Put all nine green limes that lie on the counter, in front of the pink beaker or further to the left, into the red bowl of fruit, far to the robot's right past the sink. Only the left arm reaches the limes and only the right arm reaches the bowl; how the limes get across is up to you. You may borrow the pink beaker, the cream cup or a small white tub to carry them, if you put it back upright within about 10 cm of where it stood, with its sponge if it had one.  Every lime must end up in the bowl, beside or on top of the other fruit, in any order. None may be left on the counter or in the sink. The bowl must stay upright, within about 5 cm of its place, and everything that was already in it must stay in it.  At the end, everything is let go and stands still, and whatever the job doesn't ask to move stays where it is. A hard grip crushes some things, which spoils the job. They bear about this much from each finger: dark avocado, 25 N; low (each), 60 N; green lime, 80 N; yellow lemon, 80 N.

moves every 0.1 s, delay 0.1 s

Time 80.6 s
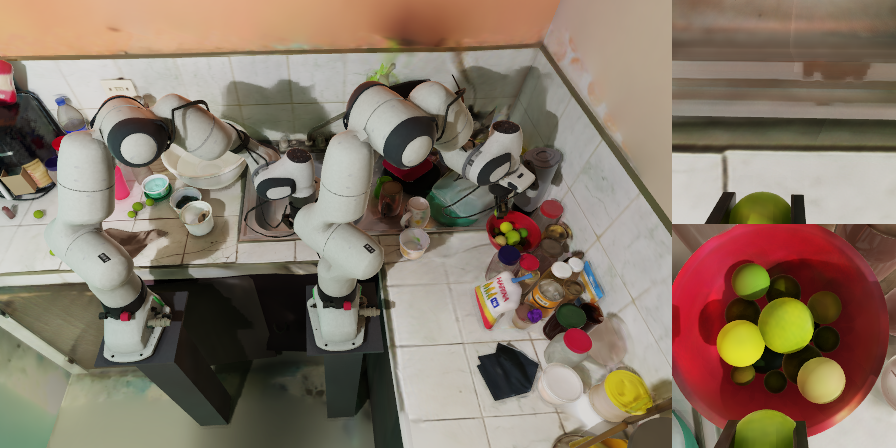C551 R629755463525597497487500401029e521630419 L467783466499600500600501505031e381644432

L497501498
L498501498
L498500499
hold
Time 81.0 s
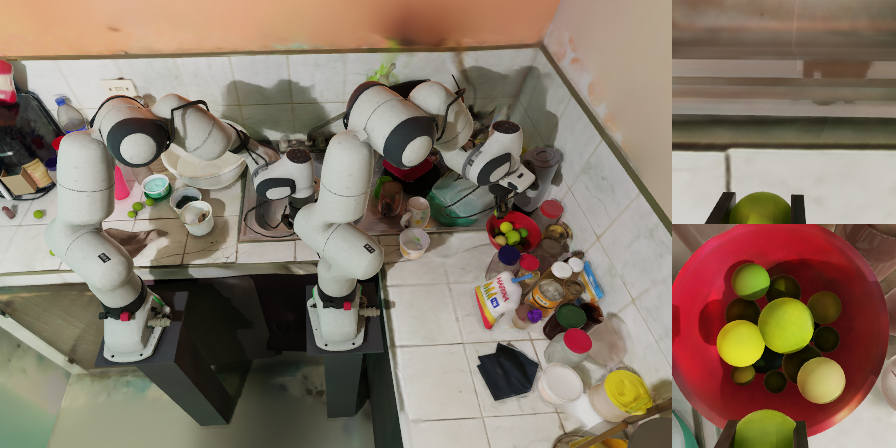C551 R629755463525597497487500401029e521630419 L467783465499600500600501505031e381643432

hold
hold
hold
hold
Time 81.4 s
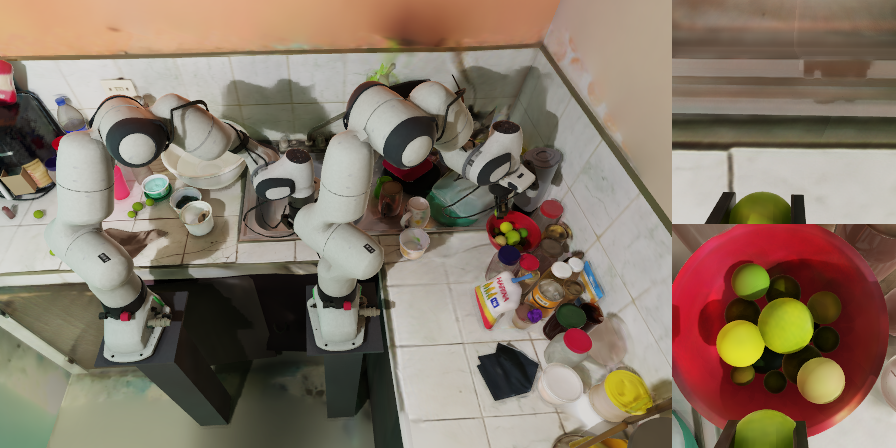C551 R629755462525597497487500401029e522630419 L466783465499600500600501505031e381643432

hold
R511504498501503498490 L501507500
R521507496502506496490 L501512500
R531511495503509495490 L501517500
R538516496504511494490 L502522501
R543521498504513494490 L503525502
R546524500504513493490 L505527502
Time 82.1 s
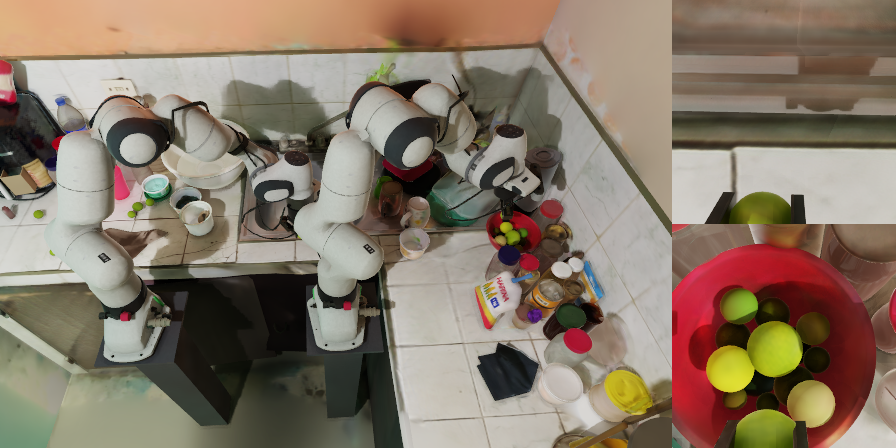C551 R635756459529596498481504402029e524631420 L465785465499600500600501505031e381644433

R547525502504514493490 L506527502
R547526502504514493490 L507526502
R546527502505514493490 L507523502
R546527501505513493490 L507519503
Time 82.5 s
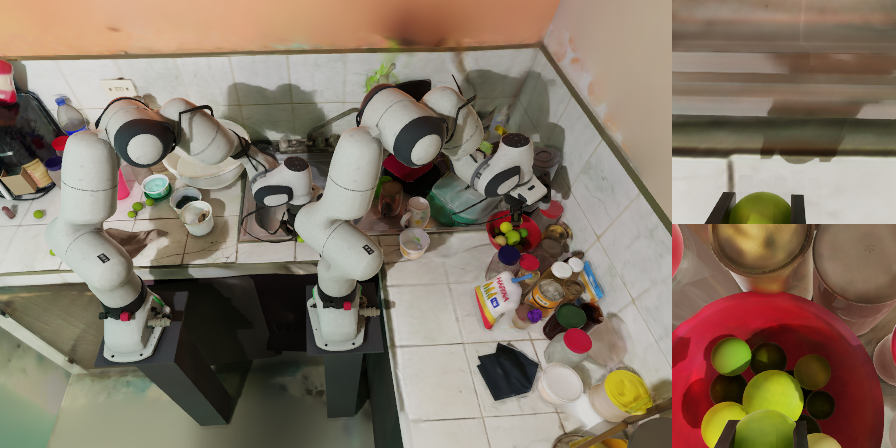C551 R645760457534594498471508405029e530635425 L465791464499600499600501505031e383646434

R543530501505513493490 L508516504
R541533501505513493490 L508513505
R533539503505513493490 L508511505
R526543505505513493490 L508510505
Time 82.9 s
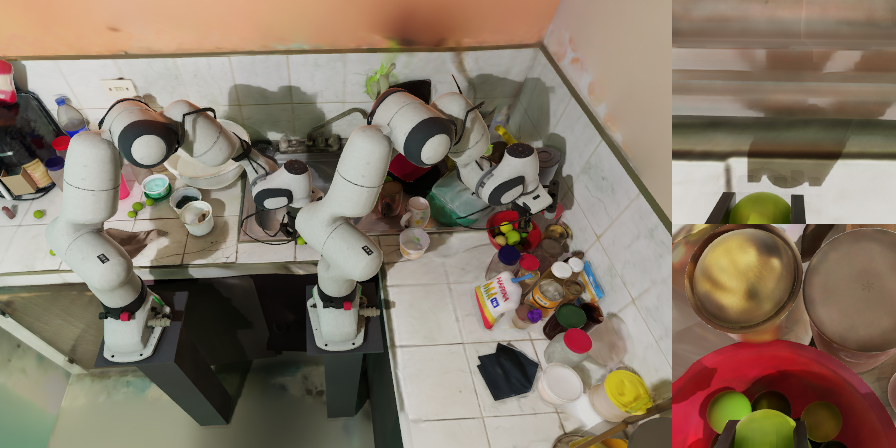C551 R654766455539592497462514409029e536641430 L464793464499600499600501505031e384647435

R519542507504510495490 L509509505
R515539507503507496490 L509509504
R513530509502505497490 L509509504
R511523509502504498490 L508509504
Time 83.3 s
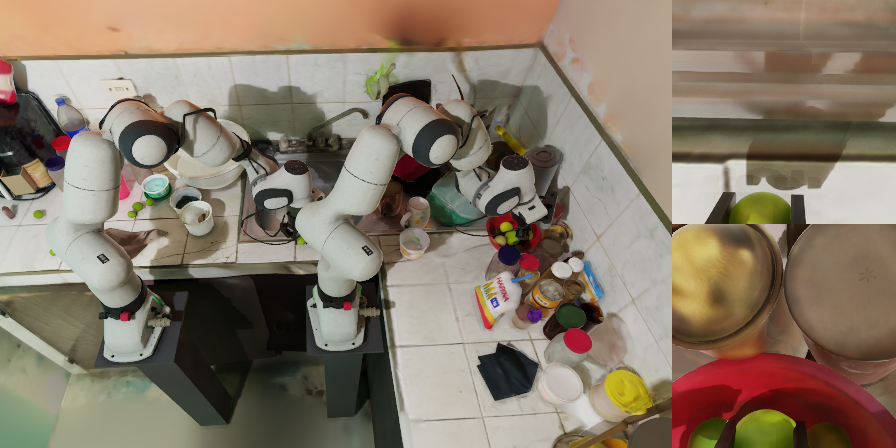C551 R656776454542591496457516411029e541646434 L465793465499600500600501505031e385648435

R510517509502504498490 L506507503
R510514509503504498490 L504504502
R509512508503503498517 L501501501500500499533
R509512508503503498517 L500498501500500499533
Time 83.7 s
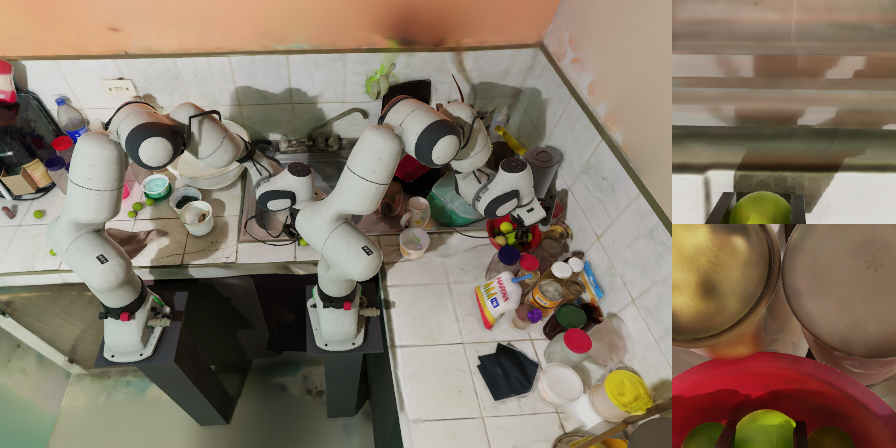C551 R657777455542591496456516411029e542647435 L467796465499600500600501505031e386650436

R509512507502503498517 L498497500500500500533
R509512507502503498510 L497497500500501500526
R509512507502503498500 L497497499500501500514
R507512506502503498500 L497497499
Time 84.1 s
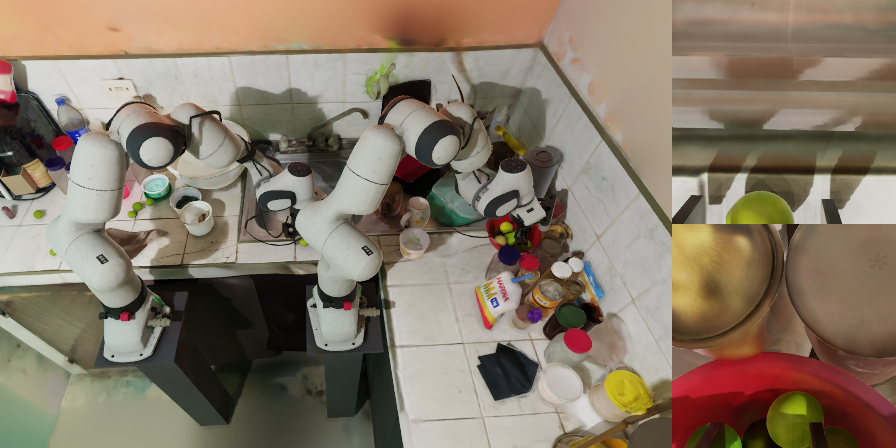C551 R657778455542590496456517412046e543648436 L467796465500600500600500505064e386650437

R506509504 L497497499
R504505502 L497497499
R502502499 L497497499
L497497499
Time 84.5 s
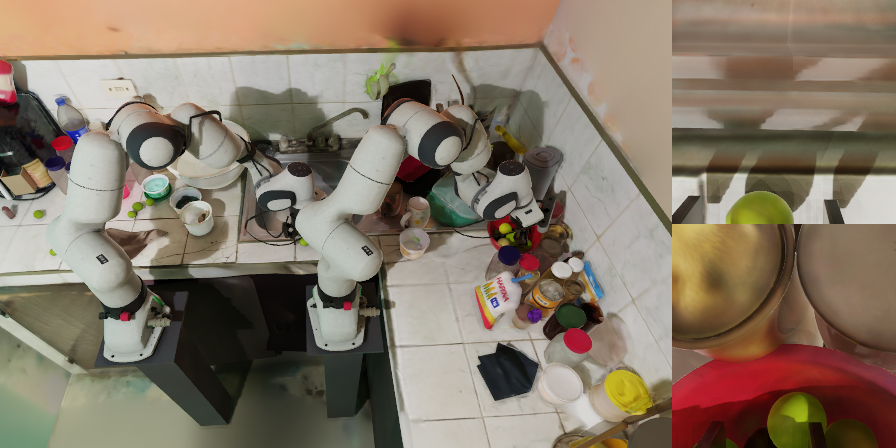C551 R659781457543590497454519413046e544651438 L467795465500600500600500505064e386650436

R499498499 L497498499
R498498499 L497499499
R498498499 L497500499
R498486499 L497488499
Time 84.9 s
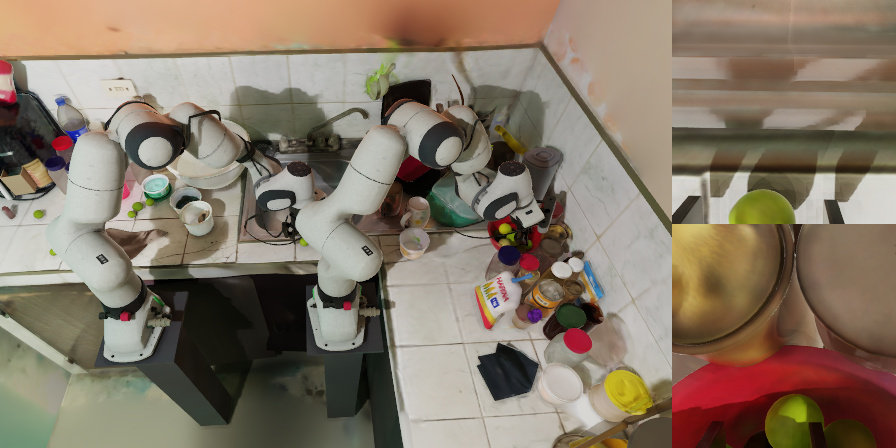C551 R659781456544590497454519413046e544651438 L467795465500600500600500505064e385649436

R498474500500499501500 L498477500
R492467500499500503500 L489466502
R484463499499500504500 L479461504
R476463498498499506500 L471460504
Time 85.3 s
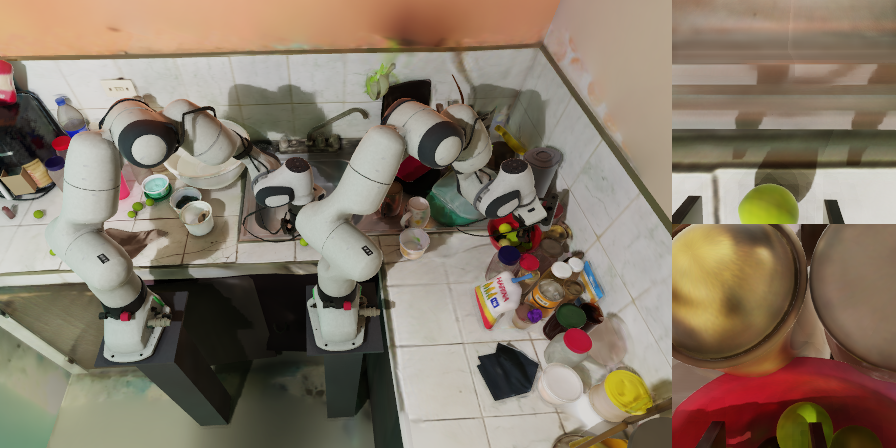C551 R661776457544590497453519414046e543649437 L465788467500600502600500503064e382645434

R469470499498499506500 L464462503497498500500
R462478497497499507500 L461465502497498500500
R458485496497499507500 L460467501497498500500
R463489494497499506500 L471476499
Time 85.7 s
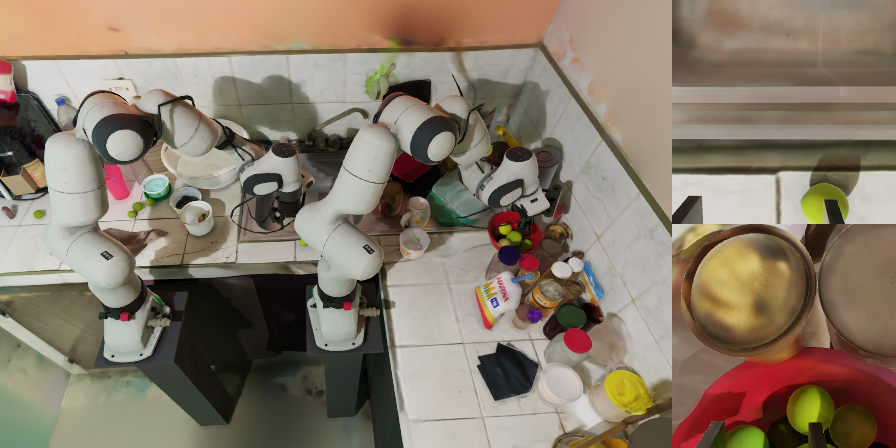C551 R656770459540592496452517414046e538645435 L454778471500600502600500503064e373638428

R463491494497498506500 L472476499
R462491493496497506500 L472475499
R460491493496497507500 L468472501497499499500
R464490493496497506500 L473475501
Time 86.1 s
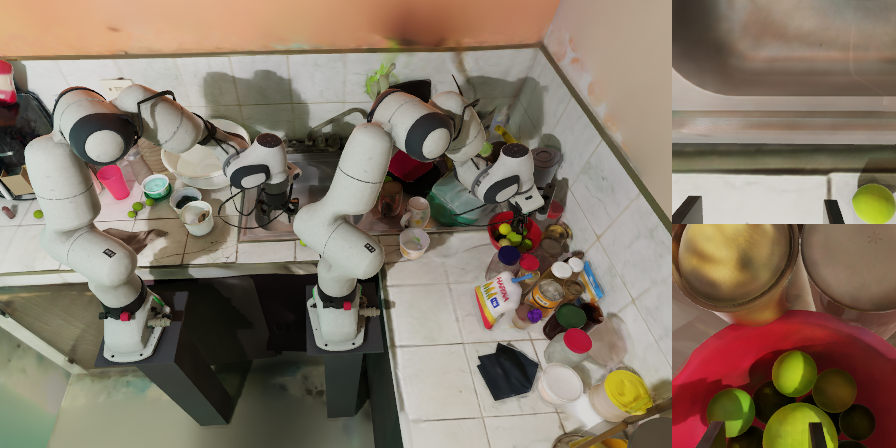C551 R650769459536593495453514413046e535642434 L445771473499600501600501503064e367632422

R461490494496496507500 L472473502
R459491494495495508500 L471472501
R455492494494494509500 L469470502498500498500
R460491494495494508500 L475474501
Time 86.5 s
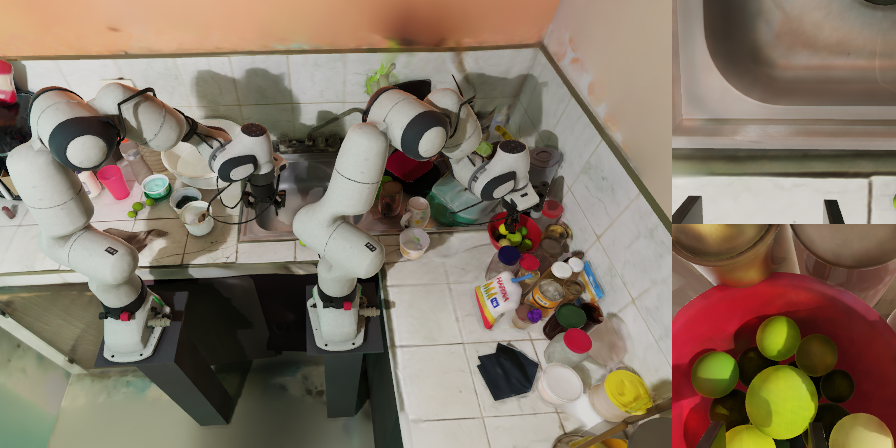C551 R643769460530595494455509411046e532639433 L434765475498600501600502503064e361628414

R454491495494492509500 L472474503
R447491494493489511500 L470474503498501498500
R448492494494489511500 L473477503498501498500
R444491495494486513500 L471478505498501498500
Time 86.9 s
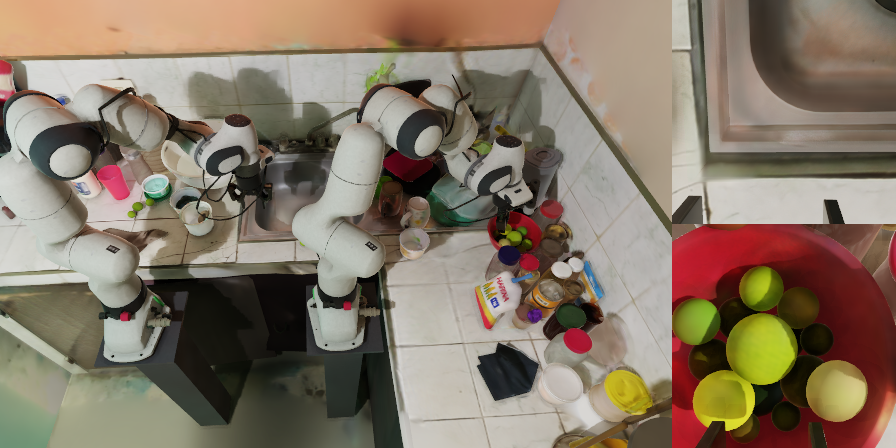C551 R633770461522597491459501409046e529637431 L424758477498600501600502501064e357626405

R441491496494484514500 L469480506498501497500
R446491496494485512500 L474483504498501497500
R444491497495484512500 L471486505498501497500
R442492497495482512500 L469489506498501497500
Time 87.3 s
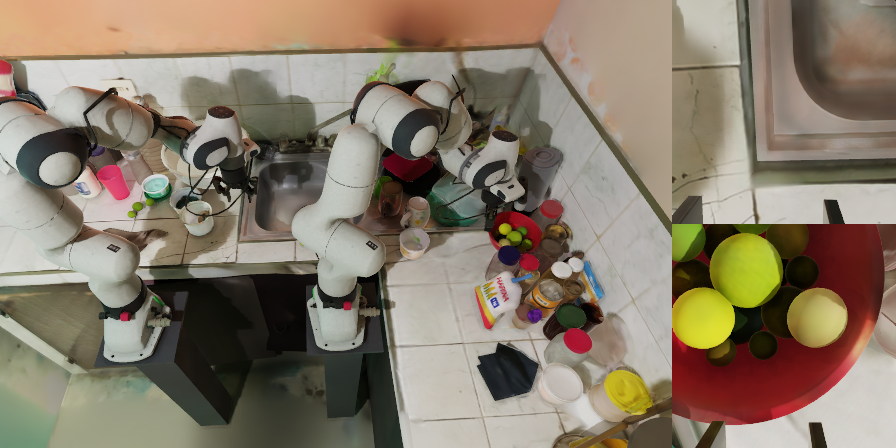C551 R621769463512599489470493405046e525634429 L412755480497600502600503499064e353625399

R447492496495484511500 L474491504498501496500
R445492496495482511516 L472494506498501496500
R443492496496481511516 L470496506498502496500
R449492495496482509515 L476497506498502496500
